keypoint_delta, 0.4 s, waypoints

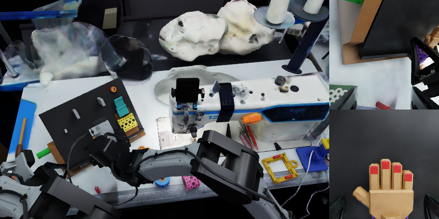R -196 744 416, -48 47 74, 83 -2 55, 79. L -293 711 286, 26 68 69, 68 -63 37, 52. Camera 820, 0 81 58, 100 0 0

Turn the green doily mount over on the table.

R497494504493491498501495503 L500500500496503499502497502
